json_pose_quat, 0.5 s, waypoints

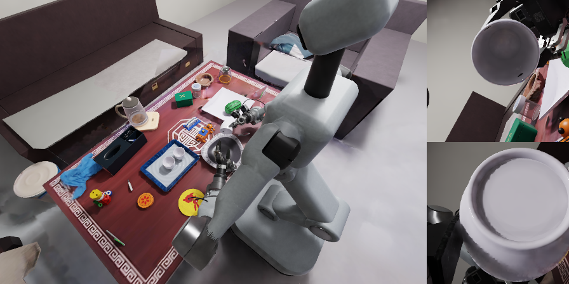R 308 1 222, 11 96 24, 49 16 -85, 67. L 257 82 210, 54 -83 14, -34 -37 -87, 100. Camera -49 535 1035, 36 -43 -83, -76 -65 0
{"right": {"position": [0.308, 0.001, 0.222], "rotation": [0.753, -0.604, -0.117, -0.234], "gripper": 0.067}, "left": {"position": [0.257, 0.082, 0.210], "rotation": [0.026, -0.336, 0.562, -0.756], "gripper": 0.100}}

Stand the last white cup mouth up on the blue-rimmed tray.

{"right": {"position": [0.308, 0.000, 0.223], "rotation": [0.756, -0.601, -0.114, -0.233], "gripper": 0.057}, "left": {"position": [0.304, 0.005, 0.222], "rotation": [0.025, -0.339, 0.561, -0.755]}}
